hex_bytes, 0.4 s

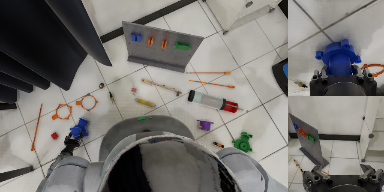R 591 724 217, -42 60 68, 85 -1 53, 97. L -425 1222 -3, 5 71 70, -100 0 7, 56. Camera 1268, 0 98 18, 100 0 0

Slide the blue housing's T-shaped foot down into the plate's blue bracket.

80080080080080080000060078E6A38478387A6D7D
